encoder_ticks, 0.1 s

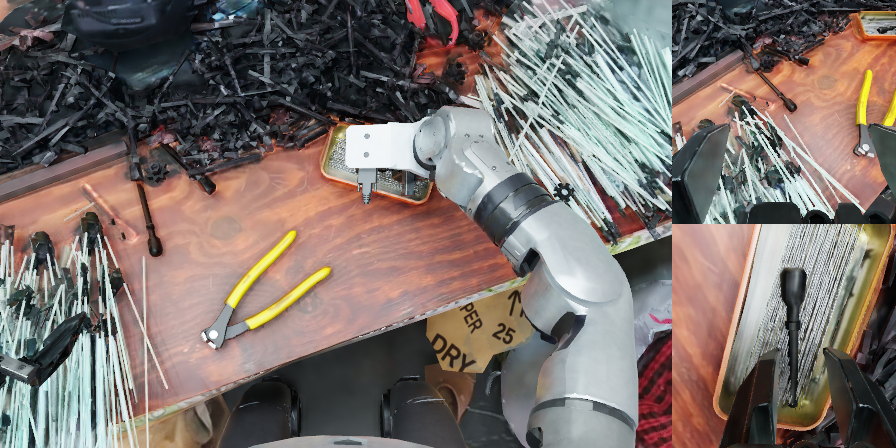R joints -71 -27 66 40 6 26 50, 377 -68 32, 24 24 -94, 97 1 25, 26. L joints 18 39 70 -47 -16 73 -79, 165 277 183, 76 -31 -58, -35 -93 4, 81. Camera 74 2 738, 30 1 -95, 2 -100 0
1239,1739,2795,2499,2114,2343,2614,26,2252,2487,2839,1515,1863,2877,1144,81

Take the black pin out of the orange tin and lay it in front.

1252,1776,2801,2576,2107,2293,2597,25,2252,2487,2839,1515,1863,2877,1144,81
